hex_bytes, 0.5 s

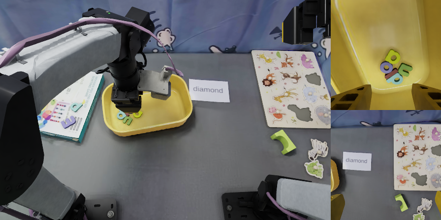R 290 315 313, -2 88 47, 100 0 4, 94. L -67 532 293, 6 100 2, -1 2 -100, 43. Camera 625, 3 90 44, 100 -3 0

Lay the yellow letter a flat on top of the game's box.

8008008008008008000008077FC8018067FC7FA8AB
